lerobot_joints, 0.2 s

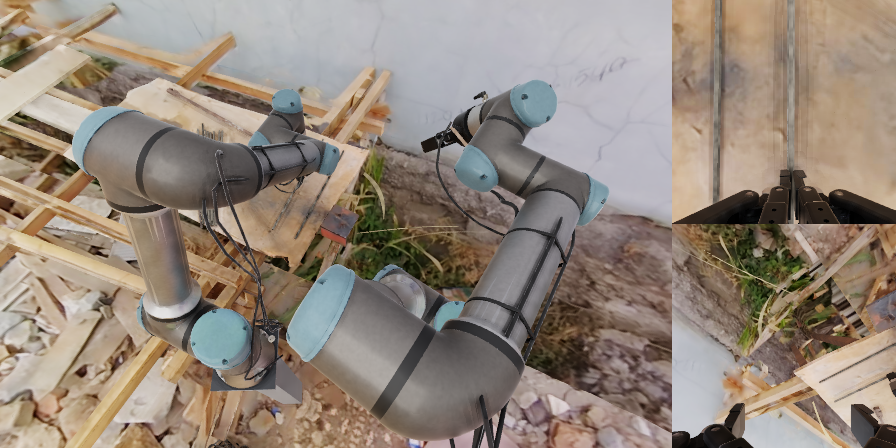R joints 51 -119 125 -114 -59 -59, 441 -256 303, 52 24 -82, -42 91 0, 87. L joints 63 -69 110 -131 -90 -3, 549 118 40, 0 0 -100, 40 92 0, 6. Camera -178 -2 965, 51 1 -86, -2 -100 -2
{"right_j1.pos": 51.4, "right_j2.pos": -118.9, "right_j3.pos": 125.4, "right_j4.pos": -113.9, "right_j5.pos": -59.0, "right_j6.pos": -58.7, "right_grip.pos": 99, "left_j1.pos": 63.1, "left_j2.pos": -69.2, "left_j3.pos": 109.6, "left_j4.pos": -130.6, "left_j5.pos": -90.3, "left_j6.pos": -3.2, "left_grip.pos": 6}

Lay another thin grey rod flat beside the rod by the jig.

{"right_j1.pos": 51.4, "right_j2.pos": -118.9, "right_j3.pos": 125.4, "right_j4.pos": -113.9, "right_j5.pos": -59.0, "right_j6.pos": -58.7, "right_grip.pos": 100, "left_j1.pos": 61.9, "left_j2.pos": -67.0, "left_j3.pos": 110.7, "left_j4.pos": -133.6, "left_j5.pos": -89.9, "left_j6.pos": -3.1, "left_grip.pos": 0}
